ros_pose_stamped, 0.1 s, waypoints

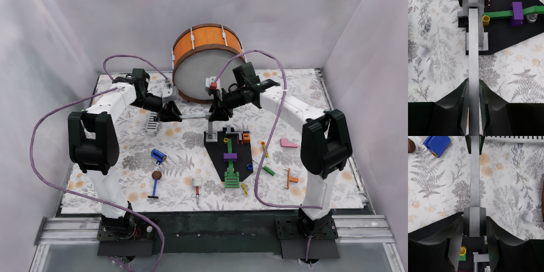R 378 12 159, 2 86 -51, 100 -2 0, 28. L 380 129 144, -2 -89 -45, -100 2 0, 12. Camera -126 23 853, 51 2 -86, 0 -100 -2
right_pose: {position: {x: 0.3783, y: 0.0115, z: 0.1585}, orientation: {x: -0.620, y: -0.607, z: -0.355, w: 0.349}}
right_gripper: {position: 0.0282}
left_pose: {position: {x: 0.3802, y: 0.1287, z: 0.1437}, orientation: {x: 0.596, y: -0.607, z: 0.366, w: 0.376}}
left_gripper: {position: 0.0124}

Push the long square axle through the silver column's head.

right_pose: {position: {x: 0.3781, y: 0.0120, z: 0.1586}, orientation: {x: -0.616, y: -0.609, z: -0.357, w: 0.349}}
right_gripper: {position: 0.0000}
left_pose: {position: {x: 0.3803, y: 0.1312, z: 0.1533}, orientation: {x: 0.611, y: -0.617, z: 0.348, w: 0.353}}
left_gripper: {position: 0.0000}
